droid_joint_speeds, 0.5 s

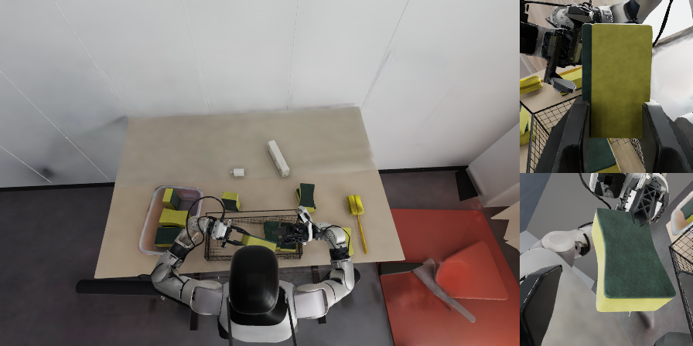R joints -29 -43 0 -2 71 71 72, 208 -57 195, -22 96 17, 56 27 -78, 79. L joints -32 64 -26 -13 -55 -10 -73, 195 48 192, -24 -97 -10, -93 25 -28, 27. Camera -82 -21 1110, 50 3 -86, 3 -100 -2

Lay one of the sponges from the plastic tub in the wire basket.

[-0.13, -0.06, 0.17, 0.10, -0.13, -0.01, 0.23, 0.00, -0.06, -0.18, -0.09, 0.01, 0.14, -0.08, 0.00, 0.89]
